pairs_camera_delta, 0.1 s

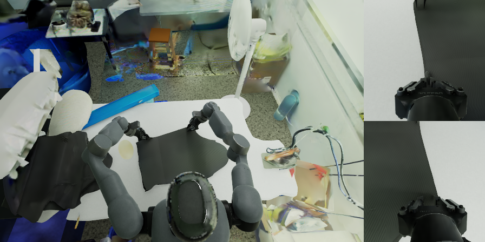R 43 62 1589, -47 44 76, -16 -89 42, 24. L -231 123 1547, 49 33 81, 18 87 -46, 10. Camera 1412, -1 -51 -86

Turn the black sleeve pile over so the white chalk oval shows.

R: position x=-4 y=-2 z=-2 rotation rx=+0.4 ry=-0.1 rz=+0.0 grip=-24 | L: position x=+2 y=+1 z=+0 rotation rx=-0.3 ry=+0.5 rz=+0.2 grip=-10
